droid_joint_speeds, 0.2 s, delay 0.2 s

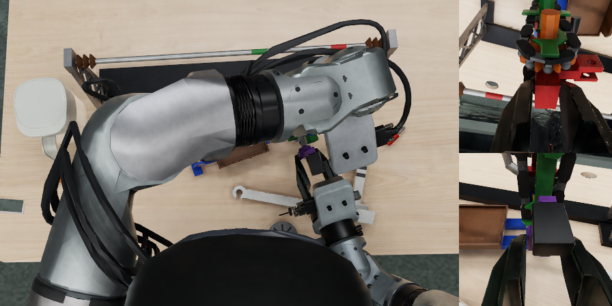R joints -21 -27 75 39 35 -51 -30, 240 -94 76, 92 31 -24, 33 -94 3, 24. L joints -115 7 -98 26 -4 11 -75, 297 -74 231, 25 9 -96, -34 94 0, 20. Camera 109 20 821, 18 0 -98, 2 -100 0

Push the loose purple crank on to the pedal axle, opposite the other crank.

[-0.02, 0.01, 0.00, 0.00, 0.01, 0.02, 0.00, 1.00, 0.00, 0.00, 0.00, 0.00, 0.00, 0.00, 0.00, 1.00]
